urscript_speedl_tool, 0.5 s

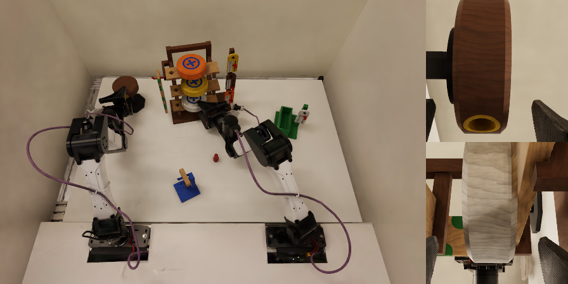R -42 869 674, -49 0 87, 0 100 0, 72. L -367 847 726, -18 -1 98, -2 -100 -1, 71. Camera 964, 1 86 50, 100 -1 0

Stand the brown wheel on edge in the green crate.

speedl(in_tool([0.000, 0.000, 0.000, 0.00, 0.00, 0.00]), a=5) # right
rq_move(31) # right
speedl(in_tool([0.000, -0.001, 0.000, 0.00, 0.00, 0.00]), a=5) # left
rq_move(158) # left
